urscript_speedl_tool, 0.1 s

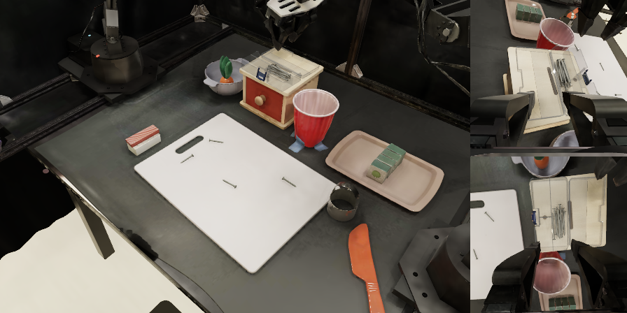R 107 413 758, -21 95 22, 73 1 69, 40. L 104 446 881, 21 59 -78, -79 -37 -50, 30. Camera 619, 0 71 70, 100 0 0

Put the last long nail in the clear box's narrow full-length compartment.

halt
